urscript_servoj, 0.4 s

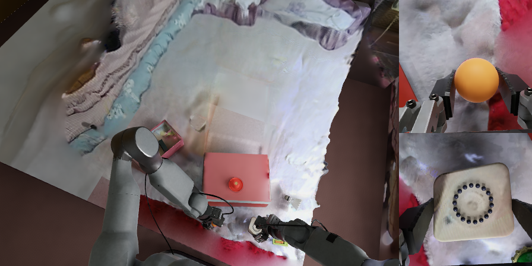R joints 34 40 -119 107 58 -17 -10, 330 -181 41, 5 30 -95, 98 -19 -1, 81. L joints -31 -69 115 -113 -76 21 -7, 273 15 45, -1 -30 -96, -100 0 1, 41. Camera 120 29 1289, 41 17 -90, 38 -93 0
servoj([0.6007, 0.6959, -2.0772, 1.8720, 1.0196, -0.3030, -0.1784]) # right
rq_move(49) # right
servoj([-0.5360, -1.1971, 2.0031, -1.9654, -1.3311, 0.3598, -0.1282]) # left
rq_move(151) # left

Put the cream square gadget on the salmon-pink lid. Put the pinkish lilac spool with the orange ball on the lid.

servoj([0.8735, 0.5959, -2.0567, 1.9791, 0.9513, -0.4104, -0.4350]) # right
rq_move(94) # right
servoj([-0.8092, -1.0817, 1.9680, -2.1227, -1.3839, 0.4294, 0.0106]) # left
rq_move(179) # left
